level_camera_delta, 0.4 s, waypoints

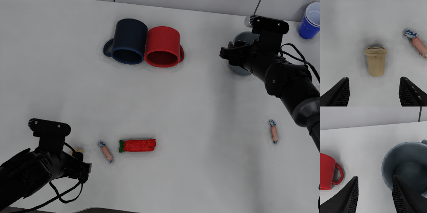R 186 731 396, -19 71 68, 96 26 -1, 37. L -212 790 144, 3 96 27, 99 1 -14, 52. Camera 874, 0 95 33, 100 0 0

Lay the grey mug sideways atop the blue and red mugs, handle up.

R566502512469510484501 L500500500500500500499
